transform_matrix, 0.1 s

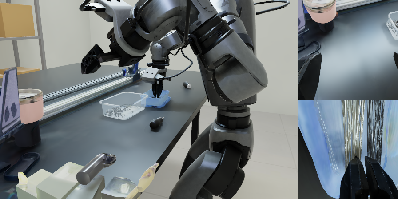R 229 -163 20, 5 -1 -100, 100 -6 5, 5. L 163 282 196, 77 -30 -56, -34 -94 3, 80. Camera -97 679 269, 37 -88 -28, -92 -39 0
right matrix: 0.059 0.997 0.053 0.229 0.998 -0.059 -0.005 -0.163 -0.002 0.053 -0.999 0.020; gripper: 0.005
left matrix: 0.534 -0.342 0.773 0.163 -0.163 -0.939 -0.302 0.282 0.829 0.035 -0.558 0.196; gripper: 0.080

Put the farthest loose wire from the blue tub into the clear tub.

right matrix: 0.059 0.997 0.051 0.229 0.998 -0.059 -0.005 -0.163 -0.002 0.051 -0.999 0.020; gripper: 0.000
